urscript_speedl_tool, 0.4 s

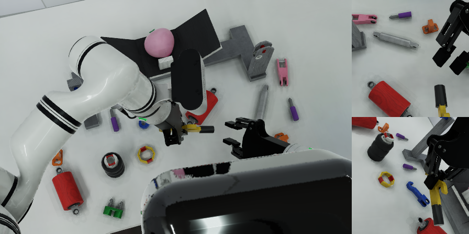R 109 806 286, -64 56 53, 9 -63 77, 28. L 11 806 295, 33 94 8, 6 6 -100, 7. Camera 922, 0 93 37, 100 0 0

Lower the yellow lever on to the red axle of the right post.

speedl(in_tool([0.002, -0.009, 0.000, -0.26, 0.03, -0.25]), a=5) # right
rq_move(121) # right
speedl(in_tool([0.000, 0.002, 0.001, 0.00, 0.00, 0.00]), a=5) # left
rq_move(255) # left
